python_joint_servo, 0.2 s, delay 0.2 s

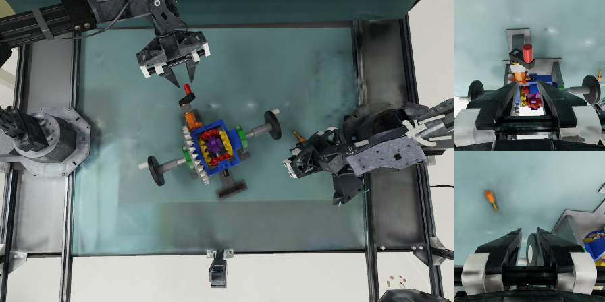R joints 25 -17 48 -25 53 -84, -45 -205 107, 24 27 -93, -56 82 9, 22. L joints 28 10 3 -22 80 -79, 116 81 178, -35 -15 -93, 35 -94 2, 28. Camera -161 -10 797, 16 -2 -99, -2 -100 2
right.servo_j([0.435, -0.290, 0.835, -0.438, 0.919, -1.458])
right.gripper.move(0.022)
left.servo_j([0.483, 0.176, 0.048, -0.381, 1.392, -1.374])
left.gripper.move(0.028)

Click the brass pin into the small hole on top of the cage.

right.servo_j([0.473, -0.314, 1.002, -0.515, 0.862, -1.402])
right.gripper.move(0.021)
left.servo_j([0.566, 0.218, 0.085, -0.426, 1.390, -1.286])
